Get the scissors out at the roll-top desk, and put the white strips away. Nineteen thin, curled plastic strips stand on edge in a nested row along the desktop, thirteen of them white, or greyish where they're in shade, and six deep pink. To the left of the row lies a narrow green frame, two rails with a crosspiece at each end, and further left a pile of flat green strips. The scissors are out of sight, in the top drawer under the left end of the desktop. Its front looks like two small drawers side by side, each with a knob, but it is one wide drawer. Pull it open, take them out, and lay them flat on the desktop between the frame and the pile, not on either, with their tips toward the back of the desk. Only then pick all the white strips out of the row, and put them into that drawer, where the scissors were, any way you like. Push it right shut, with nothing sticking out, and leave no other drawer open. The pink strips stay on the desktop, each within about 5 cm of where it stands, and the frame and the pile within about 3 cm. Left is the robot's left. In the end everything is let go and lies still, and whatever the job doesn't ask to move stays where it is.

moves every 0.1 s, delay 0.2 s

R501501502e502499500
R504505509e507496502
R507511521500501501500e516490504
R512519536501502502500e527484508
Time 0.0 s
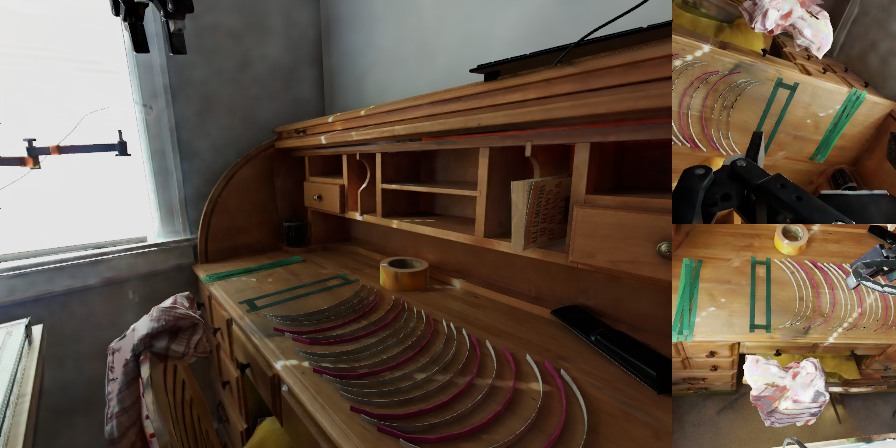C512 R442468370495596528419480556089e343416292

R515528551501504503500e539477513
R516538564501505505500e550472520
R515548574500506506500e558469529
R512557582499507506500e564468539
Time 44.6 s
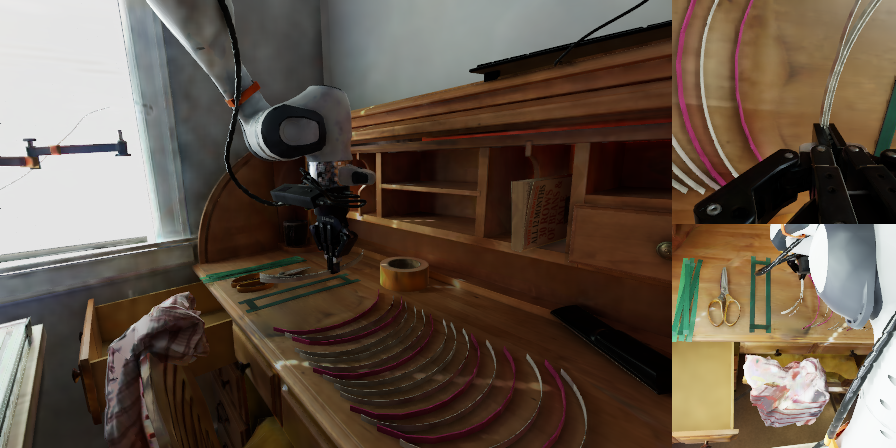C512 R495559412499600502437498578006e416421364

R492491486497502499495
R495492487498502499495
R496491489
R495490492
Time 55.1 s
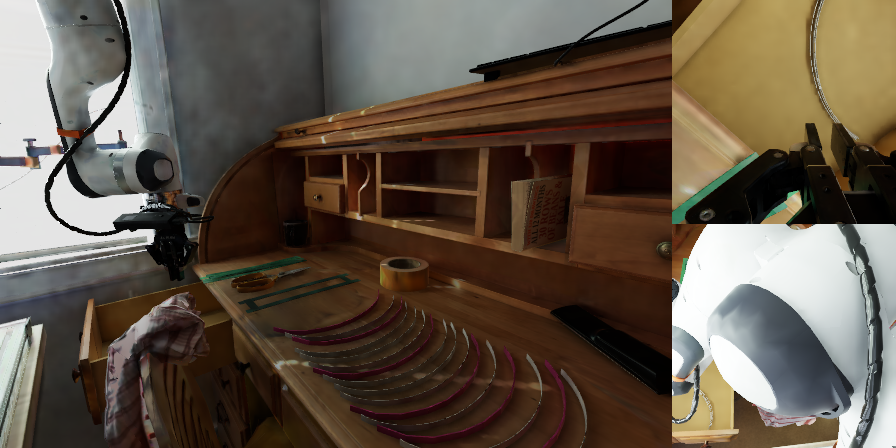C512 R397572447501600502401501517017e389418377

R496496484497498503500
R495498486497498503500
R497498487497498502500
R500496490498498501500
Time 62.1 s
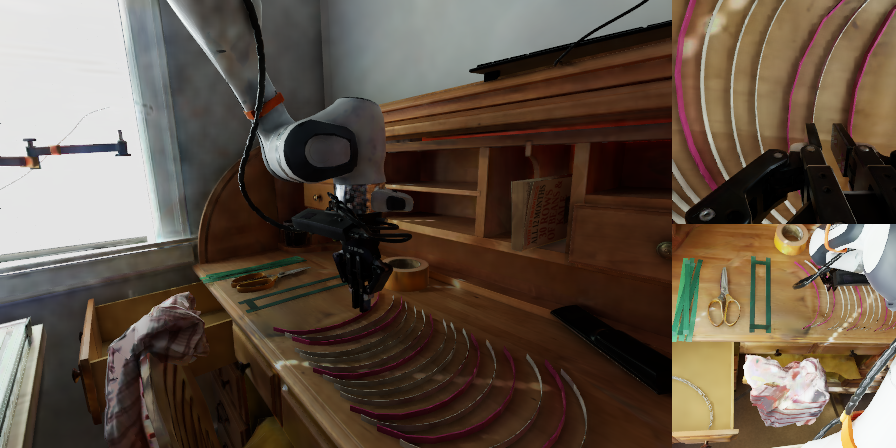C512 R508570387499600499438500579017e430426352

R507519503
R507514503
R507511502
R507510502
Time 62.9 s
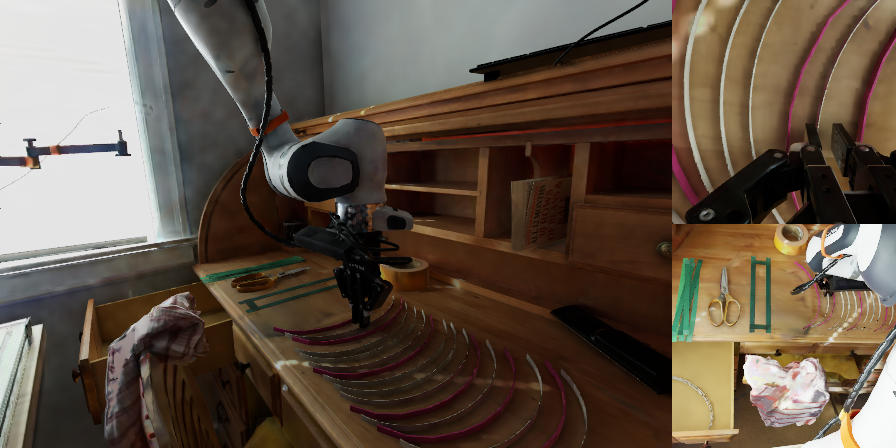C512 R508577387498600499438499579017e433431354

R506509502
R506508502
R505508502
R505508502
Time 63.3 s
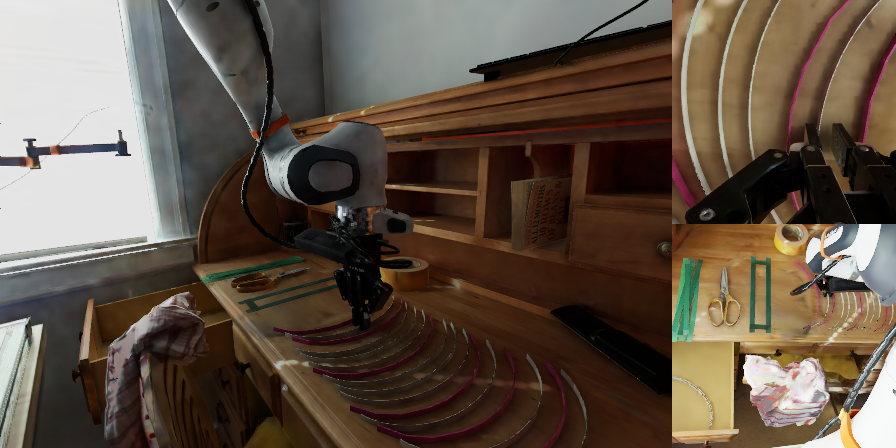C512 R508578387498600499438499579017e434431354

R505508502
R505507502
R506507502
R506506502
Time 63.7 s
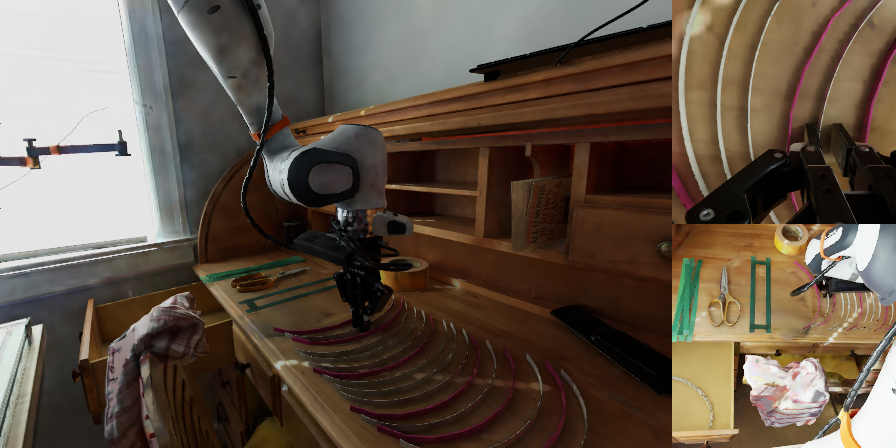C512 R508579387498600499438499579017e434432354

R506505502
R505505502
R505506501
R504505501
R502505500
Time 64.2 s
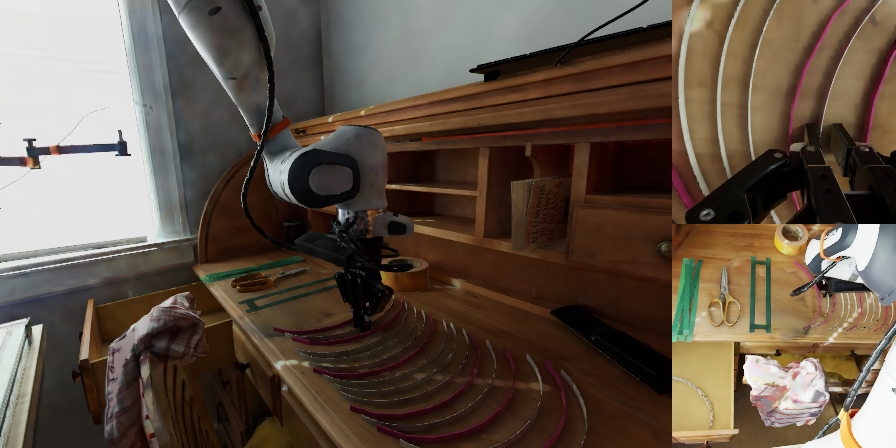C512 R509579387499600499438500579017e434432354

R500505500
R500505499
R500505499
R500499499
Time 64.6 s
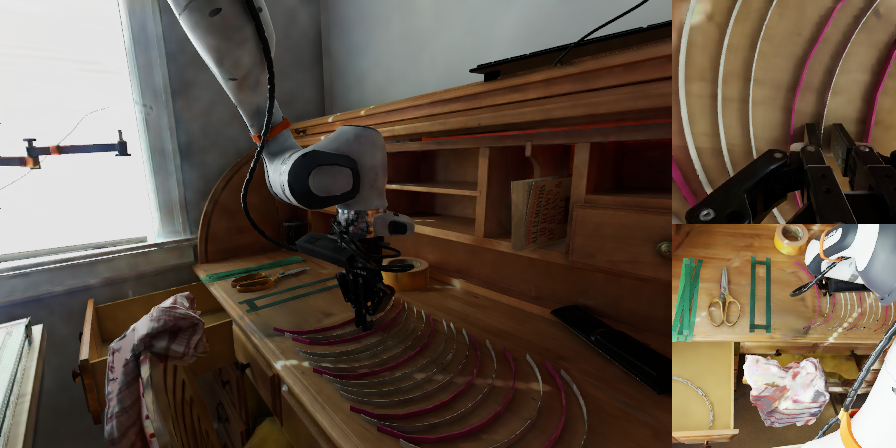C512 R510580388500600500438500578017e434432354

R499492499
R499493499
R499494499
R499494499500500500494
R499494499500500500494
R500494499500500500485
R499494500500500500490
R500494500500500500492
R500494500
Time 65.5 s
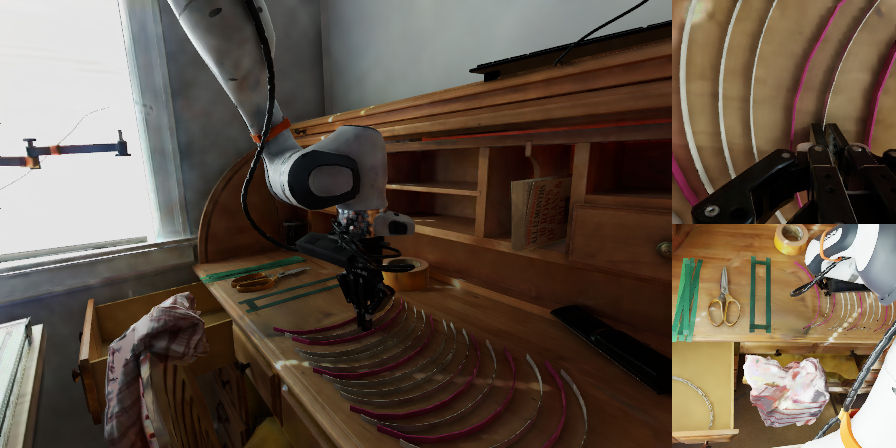C512 R510580388500600500438500578005e435432354

R500494500
R500494500
R500484500
R500474500
R499458500
R496446500
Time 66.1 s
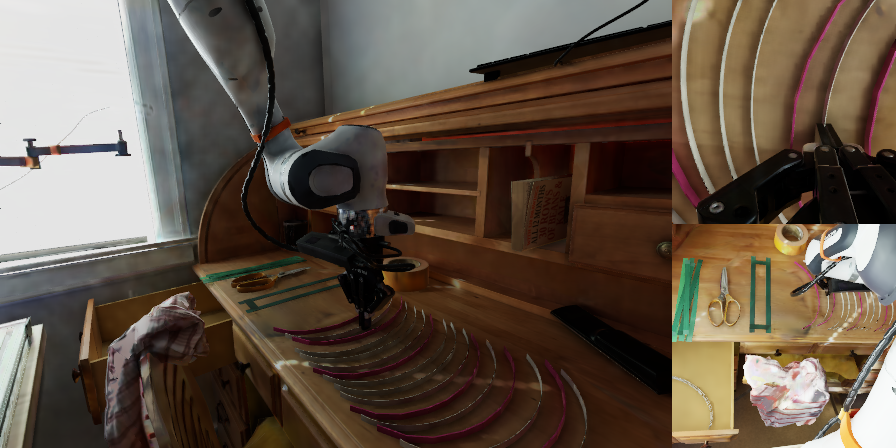C512 R510579388501600500438500578002e434432354

R487439502
R479437505
R467444511
R458451516499500503499
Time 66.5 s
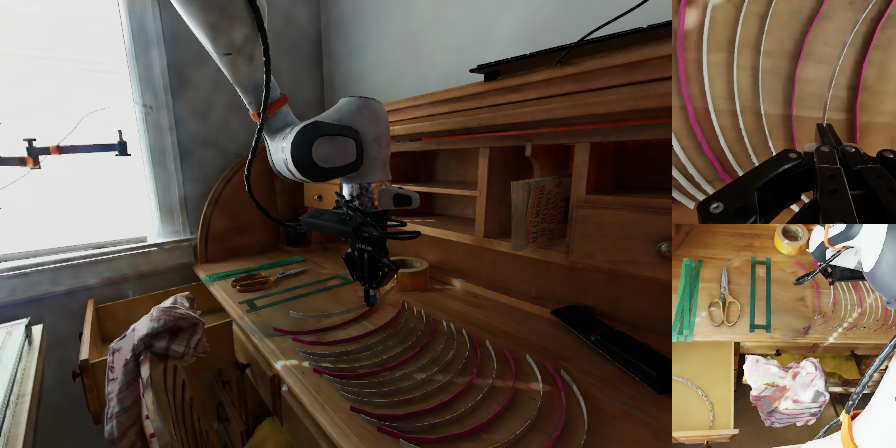C512 R513567390502600501438500578001e430426353

R462467512498501503499
R469480506498502502499
R478490499498502502499
R484496494498502502499
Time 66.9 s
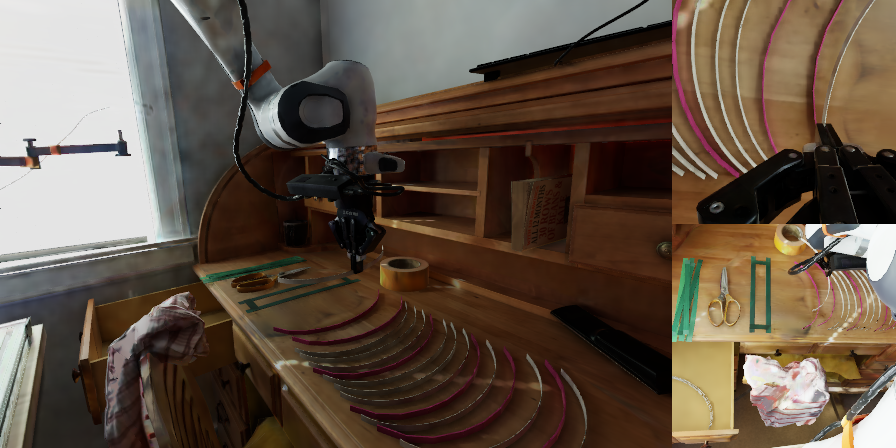C512 R507554395502600502436500577001e422419351

R488497493498502502499
R489496494498503502499
R491495495498502501499
R494495496
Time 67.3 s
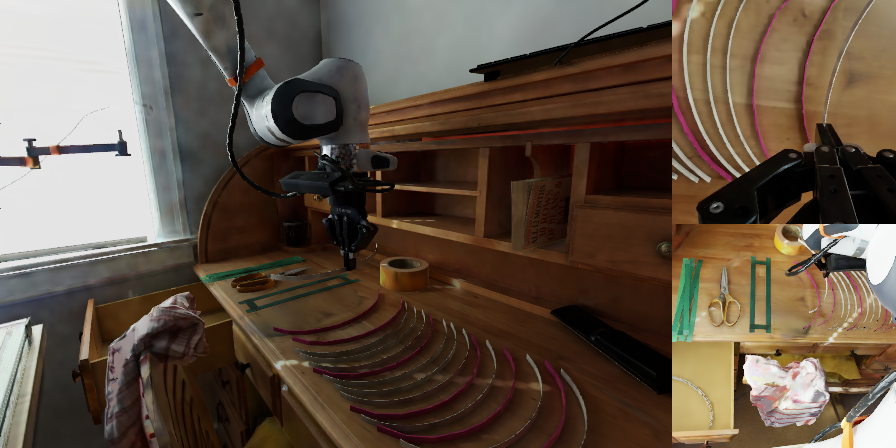C512 R504554395501600501436499577001e420418351

R496496498
R498498499
hold
hold
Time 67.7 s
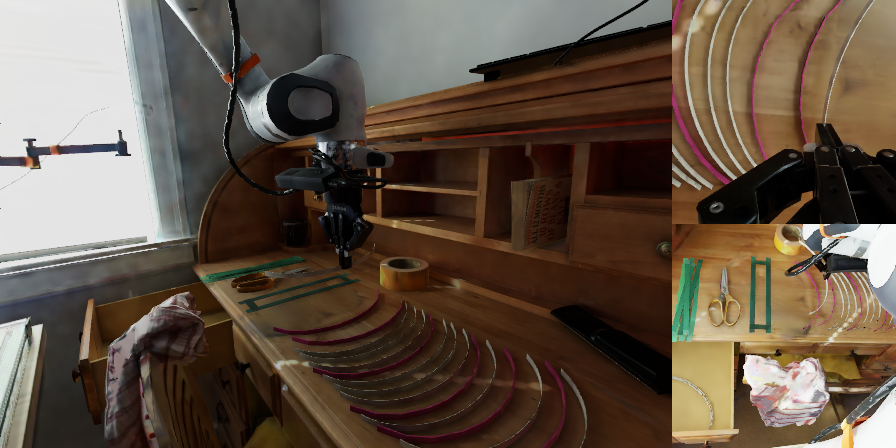C512 R502552394500600500438500578001e419416350

R502502500
R502502500
R502502500
R502501501
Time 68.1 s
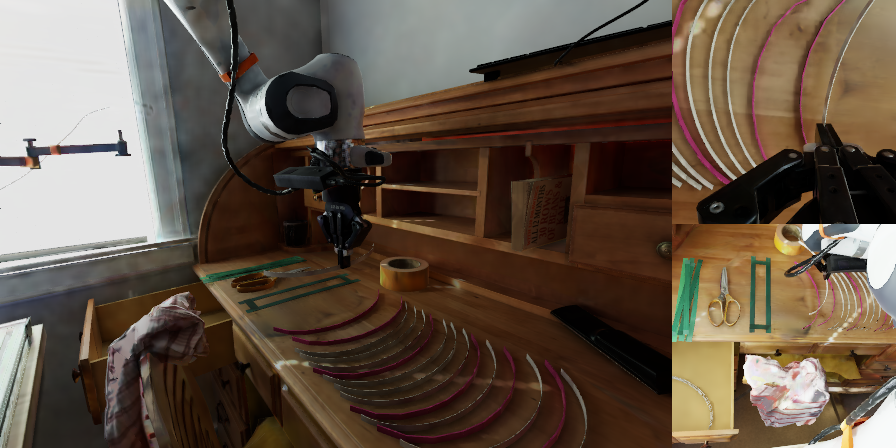C512 R502552394500600500438500578001e418416351

R502501501
R502501501
R502501501
R502501501
R502501501
R502501501
R502501501
R502501501
R502501501
R493503512500498500499e499501504
R468507540500491500499e492499512
R428512577500481500499e480496523
R380517608500471500499e466493532
R396514586501477499499e469492525
R368513583501472499499e459489524
R348511568502467498499e451486518
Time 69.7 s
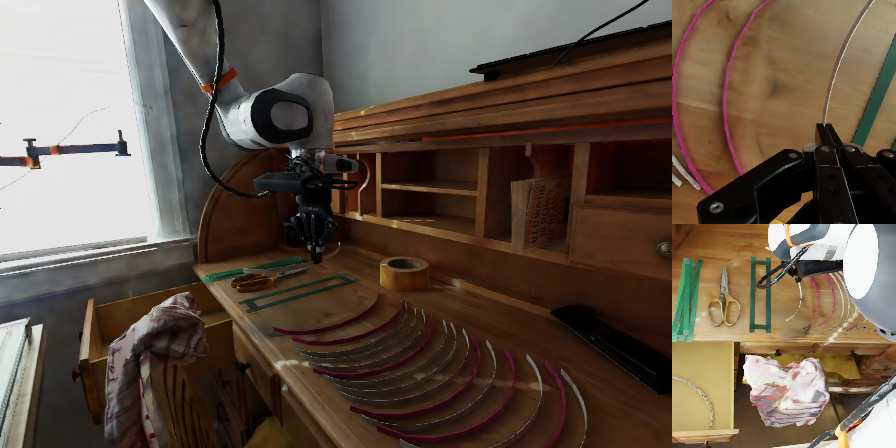C512 R482556415499600499424500565001e414416357

R383505542502475498499e460486508
R363503533502472498499e453484505
R363501517502471498499e452484500
R400498505503479498499e464486495
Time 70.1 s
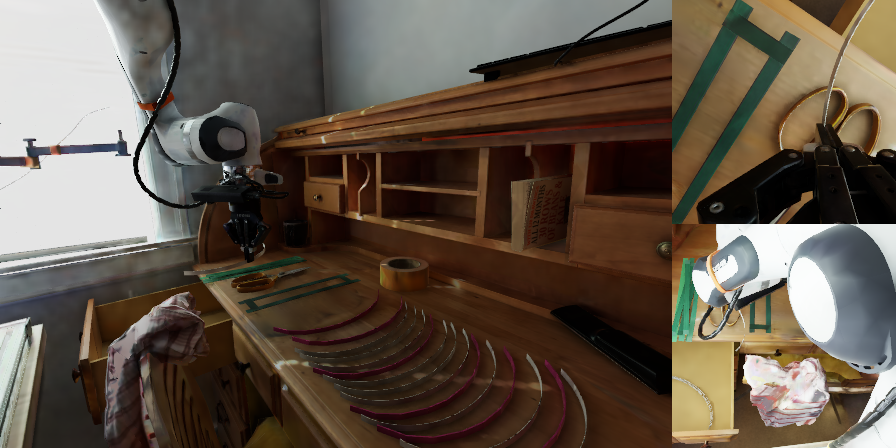C512 R441562439498600498408499539001e403415366

R405498497503481499499e466486492
R435496491503486499499e475488489
R462495490503491499499e484490489
R482494491503496499499
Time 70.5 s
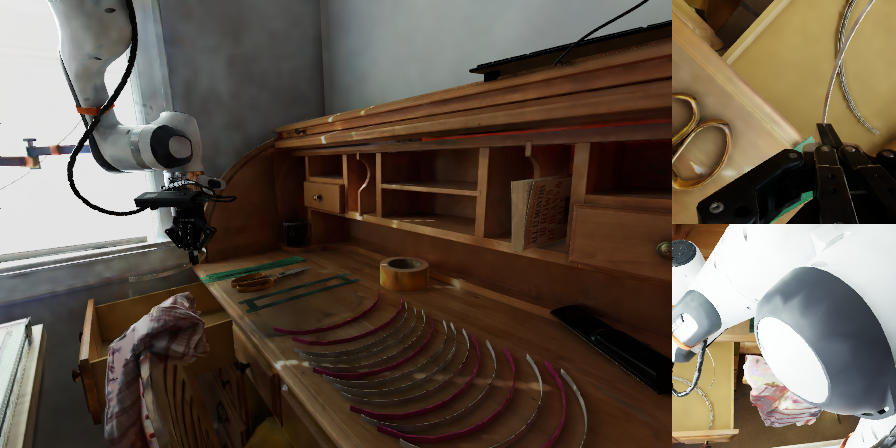C512 R407564443499600498401499515001e392413369

R496493493503499499499
R501493494
R501493494
R501494494
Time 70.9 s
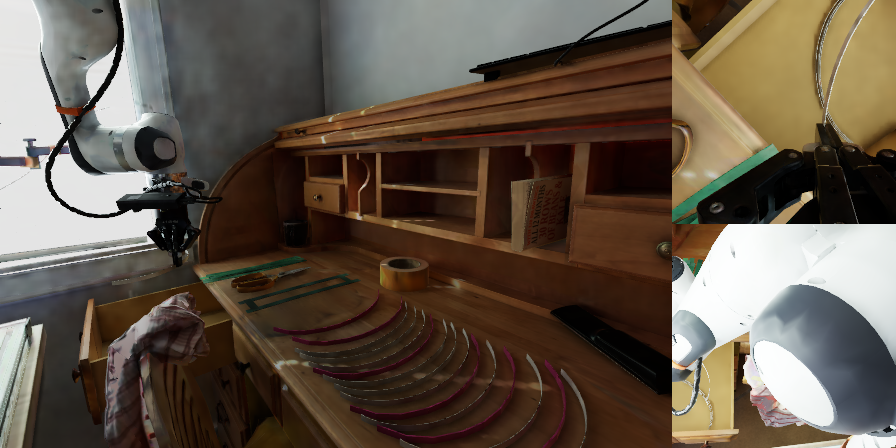C512 R399564443499600498400499509001e390412368

R501494494
R501495495
R501497497
hold
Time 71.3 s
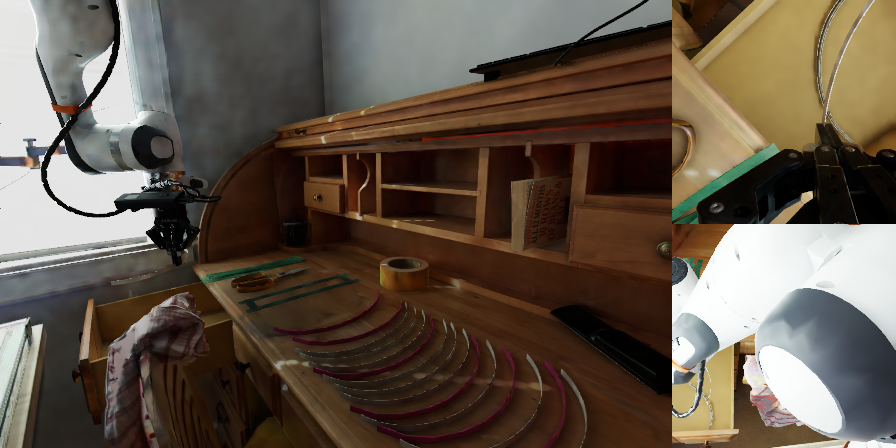C512 R400563441500600500400500509001e389411366

hold
R498502502
R498502502
R499502502
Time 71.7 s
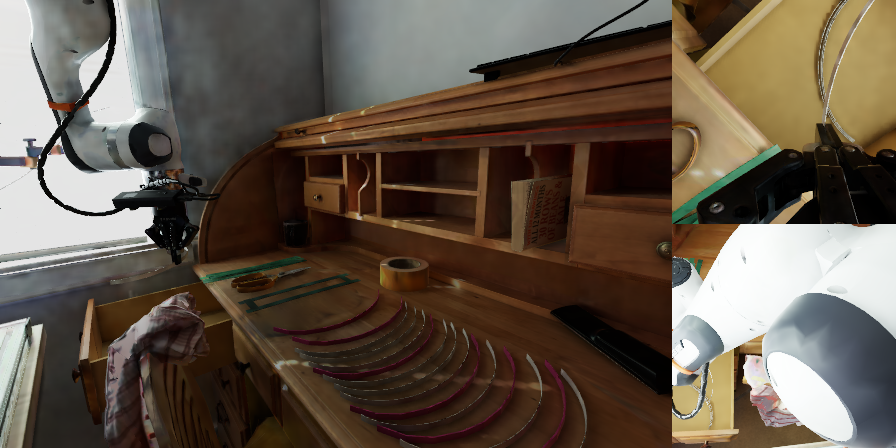C512 R400562441500600500400500510001e389410365

R500502502
R500502502
R500502502
R500502502
R500502502
R500502502
R500502502
R500502502
R500501502
R500501502
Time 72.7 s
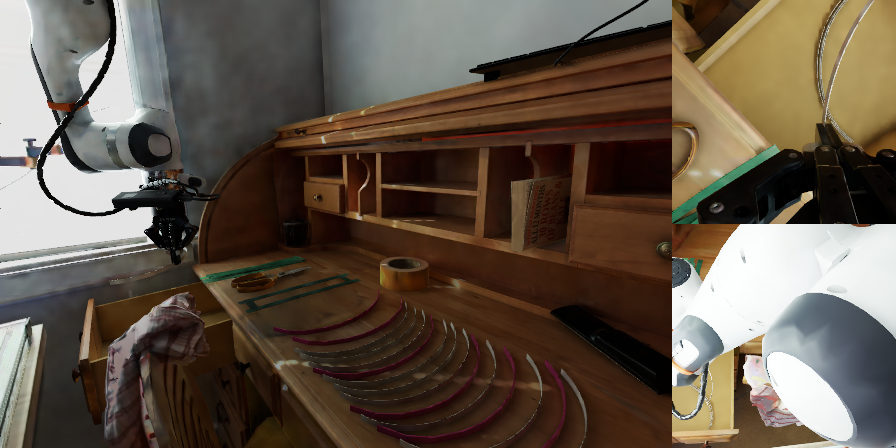C512 R400562441500600500400500509001e389410365

hold
hold
hold
hold
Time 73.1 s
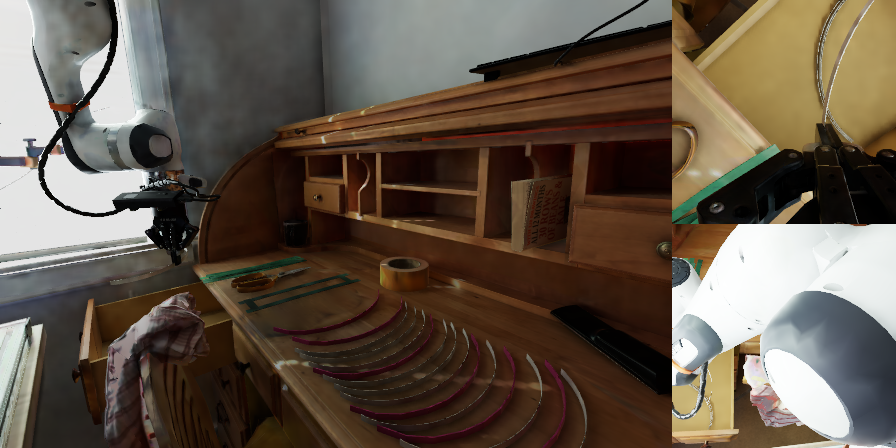C512 R400562441500600500400500509001e389411366

hold
R492512498500498500499
R484525496500497500499
R478536495500496500499
R479545494499496500499
R485550494499496500499
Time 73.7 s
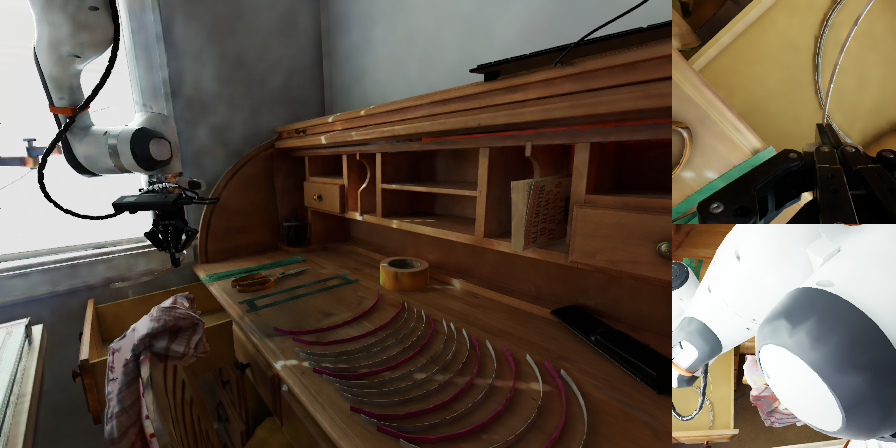C512 R398565441500600501400500508001e390412368

R492551496500496500499
R499552499500497499499
R502553501
R503553503
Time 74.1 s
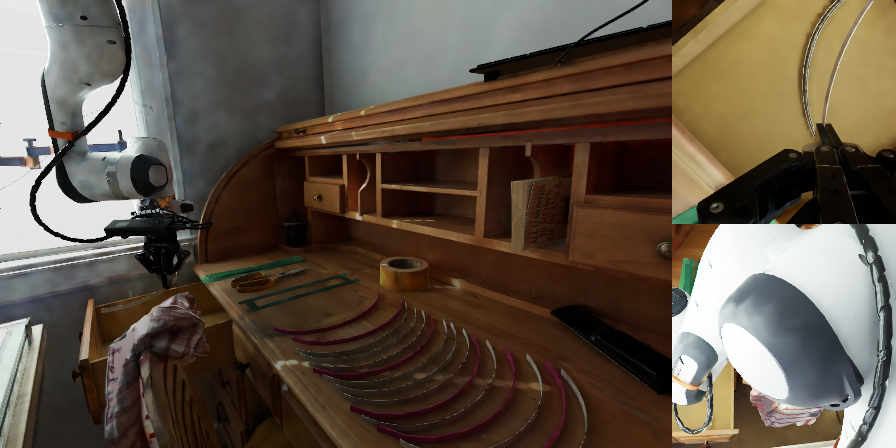C512 R392579439499600500400499504001e391419378

R503553504
R503553504
R504553505
R504553504
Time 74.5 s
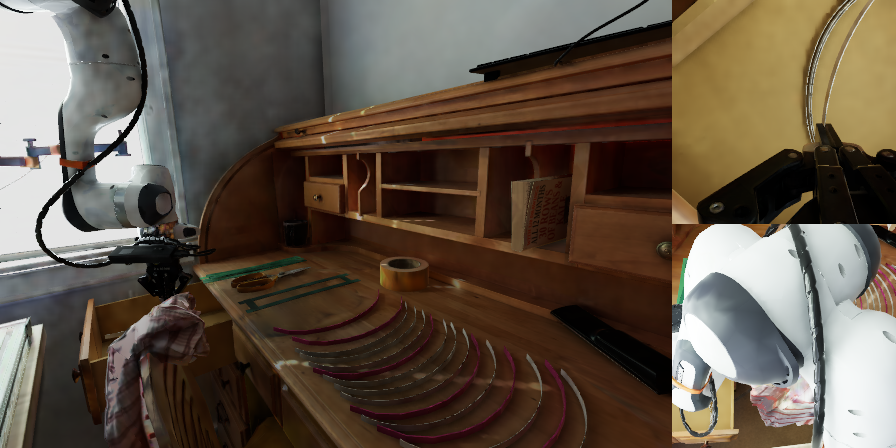C512 R392593438498600500400498503001e393429388

R505554505
R505553505
R505541505
R506529505
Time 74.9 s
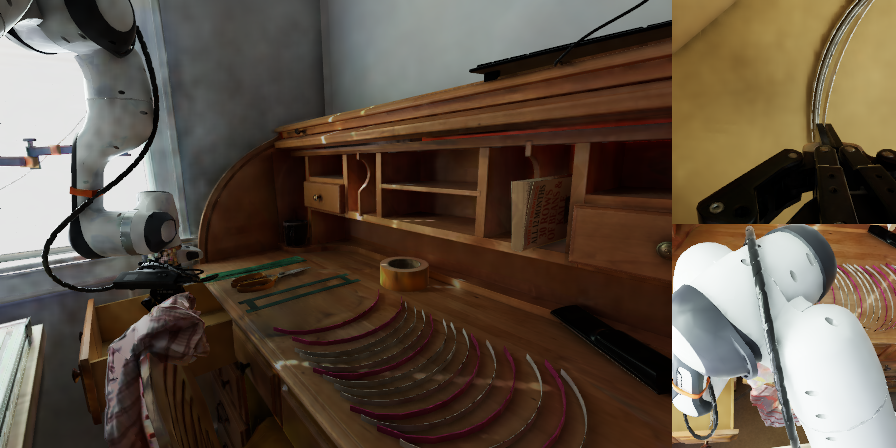C512 R392608438498600499400498504001e393441397

R506515505501499497499
R506506505501499497499
R506501504501499497499
R506499503
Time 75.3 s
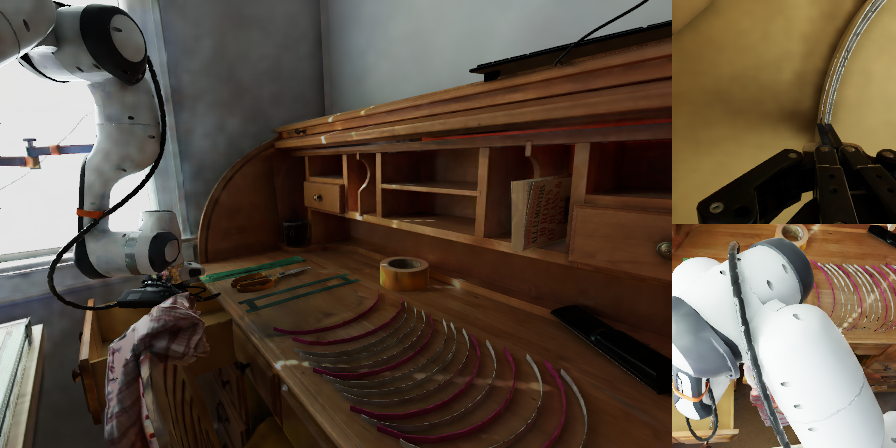C512 R392618438498600499400498503001e393450402

R506498502501499498522
R506498501500499498522
R506498501500499498520
R505497501500499498511
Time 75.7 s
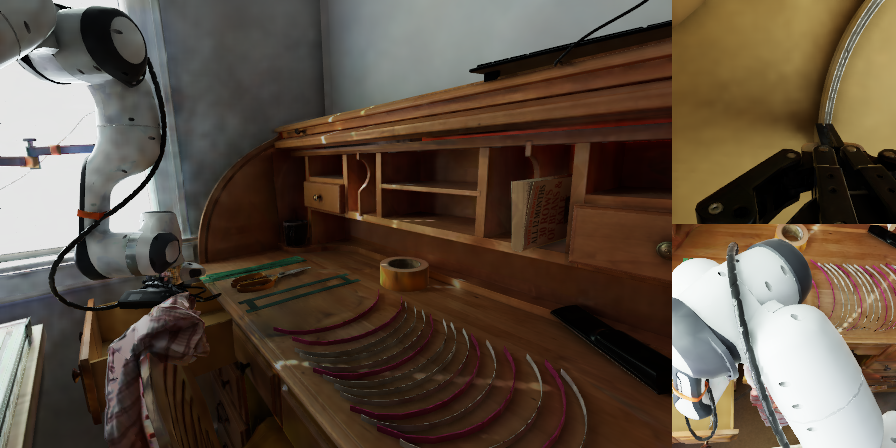C512 R392618439498600500400498503008e392451402

R503476501500500498500
R501455500500502499500
R500434499500504499539
R500419493499506500539
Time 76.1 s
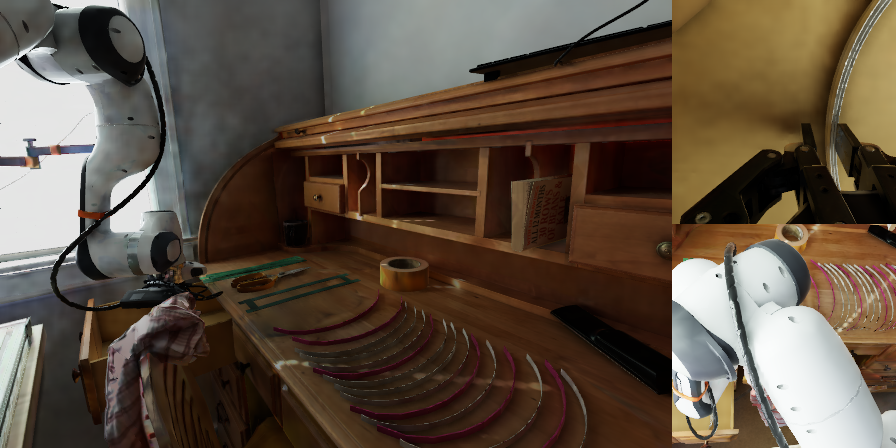C512 R393617440499600500400499503023e392449401

R498411488497506500536
R496430484497505501527
R496431481496505502518
R500431481496506502509
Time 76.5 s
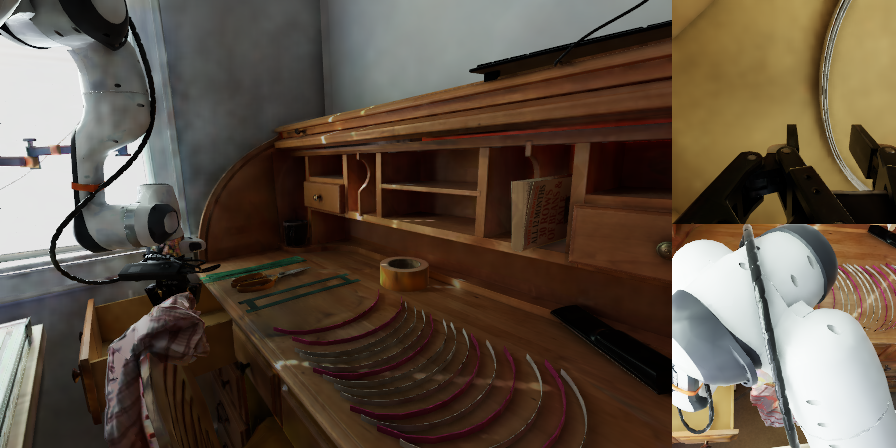C512 R394599444501600503400501507048e390436394

R504426483496507502500
R518425489497506502500
R531427492497505501500
R526448490498503501500
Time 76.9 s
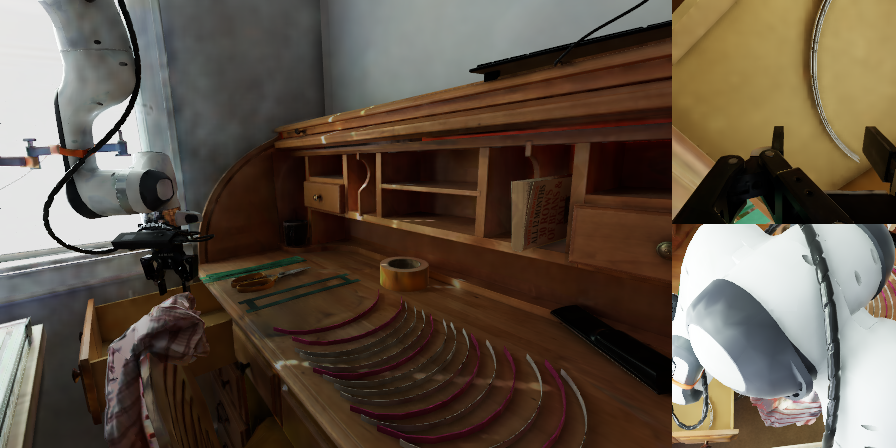C512 R395582445501600502401501513062e390423383

R516468487498501502500
R502486484497500502500
R495495484497499503500
R493497485497499503500
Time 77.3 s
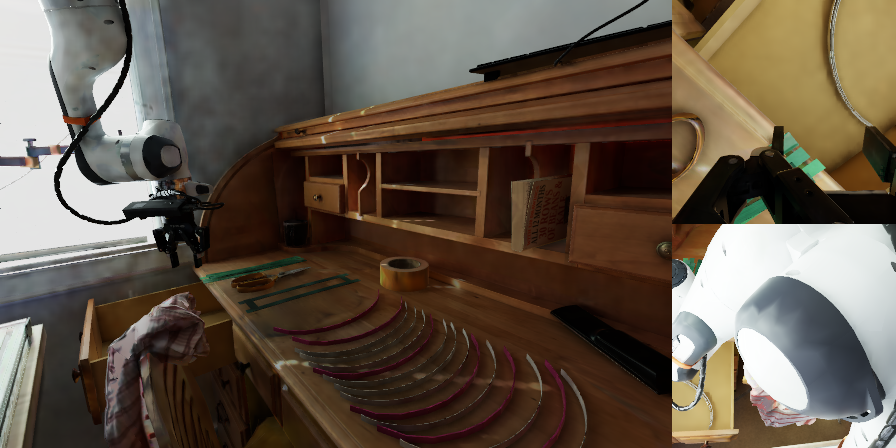C512 R403567446502600503401502517062e391415372

R495497487497499503500
R498495490498499502500
R501494493
R501495496
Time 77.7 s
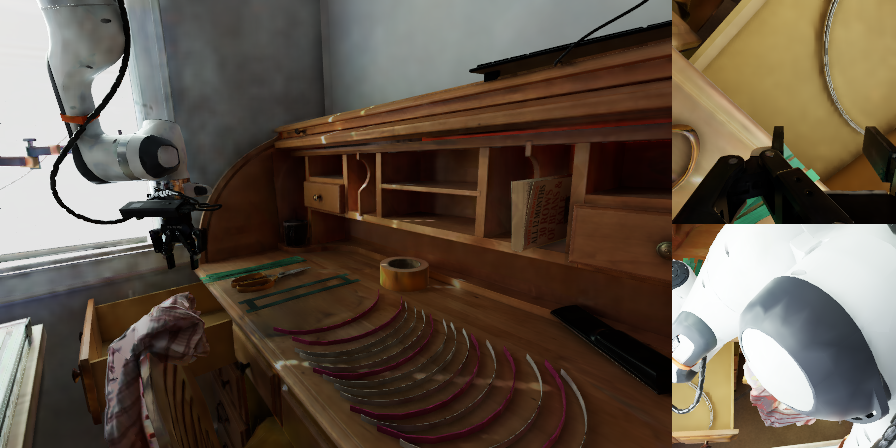C512 R401567444500600501401500517062e391414371

R500497498
hold
hold
hold
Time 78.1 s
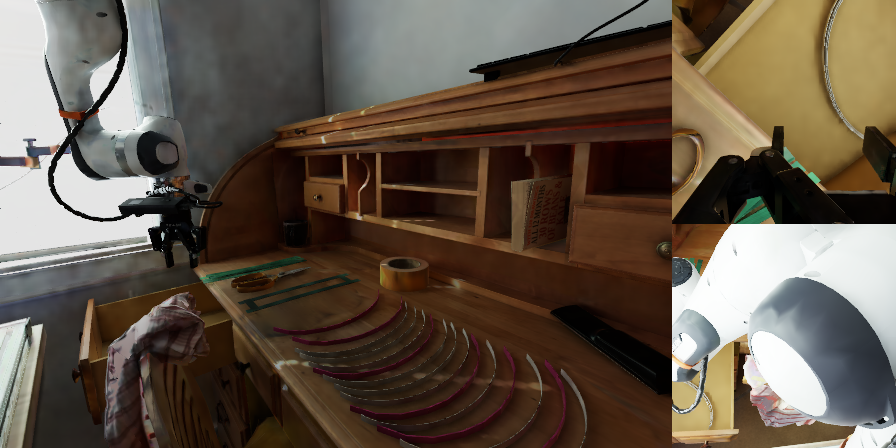C512 R402566442500600500401500516062e391413369

R500502501
R500502501
R500502501
R500502501
R500502501
R500502501
R500502501
R500502501
R500502501
R500502501
R500501501
R500501502
R501501502
R501501502
R509500502500502500500e503502502
R534501502500506500500e511504502
R571501499500512500500e524507501
R614502490500518500500e540512498
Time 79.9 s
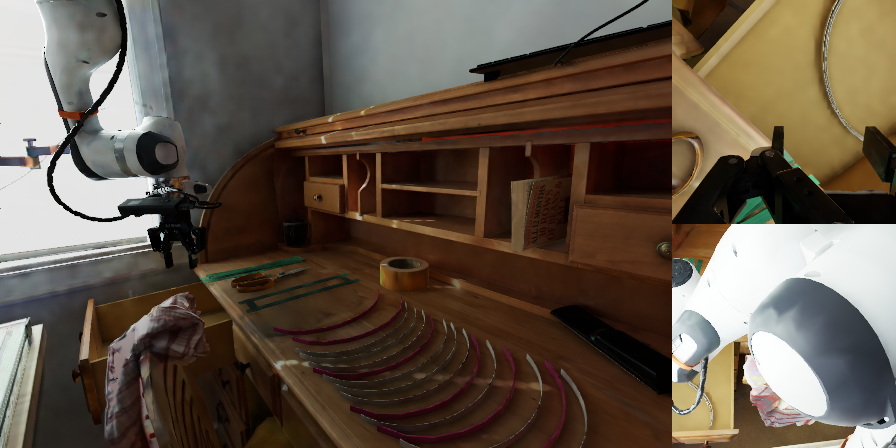C512 R402566442500600500401500517062e392413369

R652503473499522500500e555516493
R619504475499516501500e545514495
R631505458499519501500e550517490
R638506438499522502500e554519483
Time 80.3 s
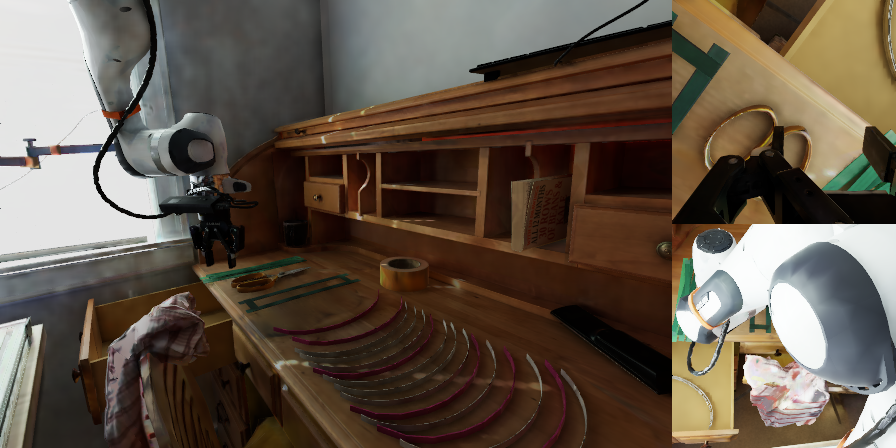C512 R434566438501600501406500535062e400415367

R603504451499517502500e541516486
R619504426499519502500e547518477
R620504405499521502500e548520469
R589503427500515502500e537516476
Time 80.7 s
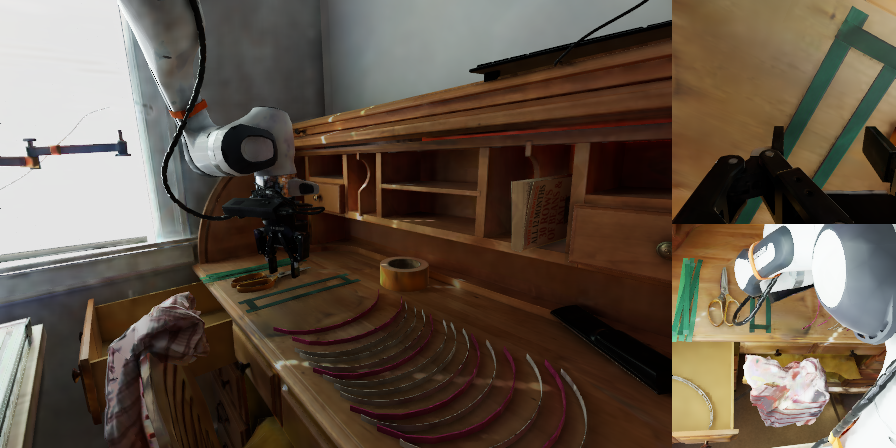C512 R476567418501600500417501556062e416419361

R590502410500516501500e537517469
R579503407500515501500e534517468
R570502408500515501500e530516468
R553501426500511502500e523513474
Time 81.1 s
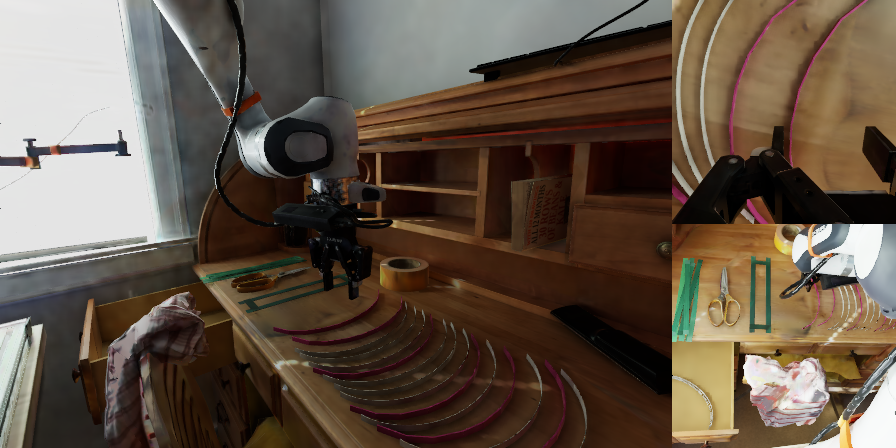C512 R502567393501600500428501570062e425423353

R530501459501506502500e515510484
R513501488
R504500506
R501499510
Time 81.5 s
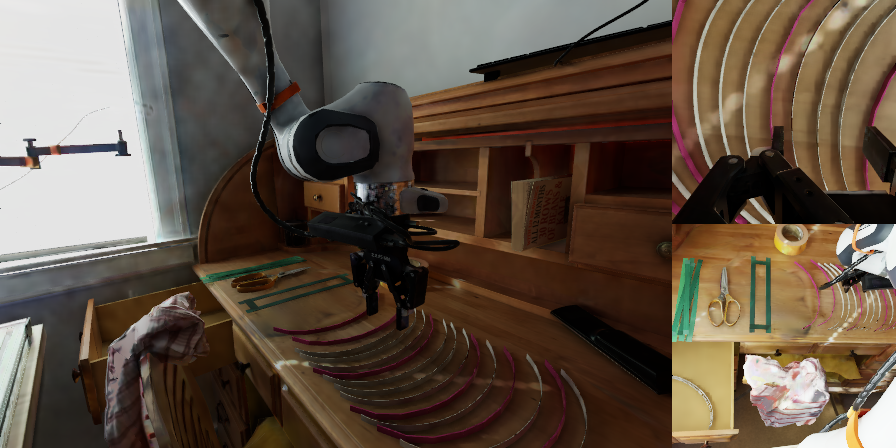C512 R518568369501600500438501578062e432426345

R501498507
R502498503
hold
R501500498
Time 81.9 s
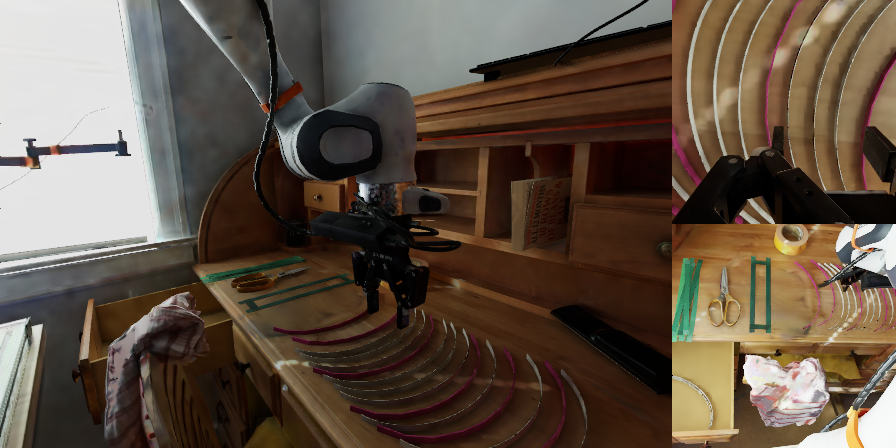C512 R518567371500600500437500578062e432426346

R500501498
R500501498
R500501498
R501500498
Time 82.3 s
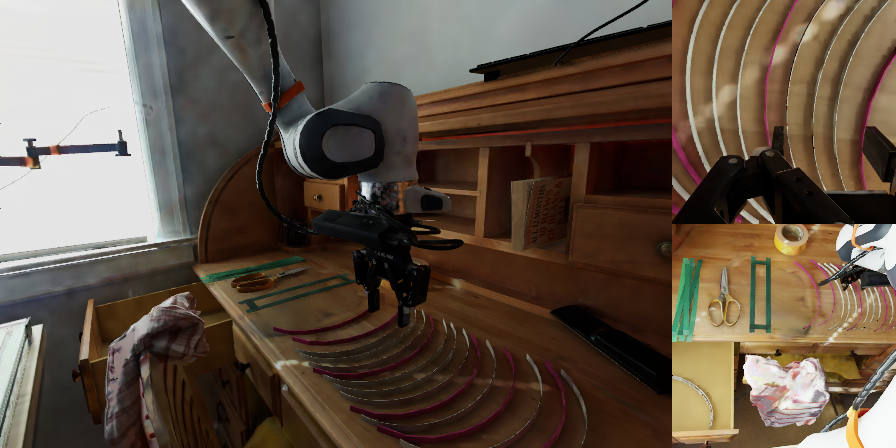C512 R518567372500600500437499578062e433427346

R501499498
hold
hold
hold
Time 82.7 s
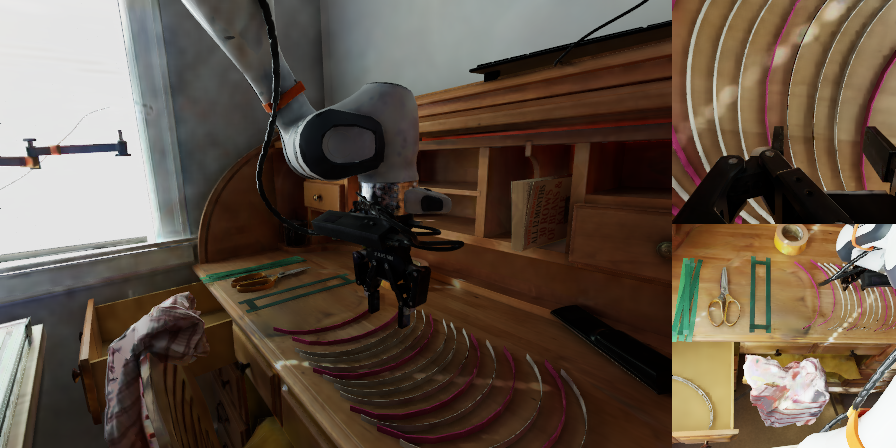C512 R518568371500600500437499578062e433427346

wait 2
R498509500
R497518500500502500500
R497526500
R499532500
R502529501
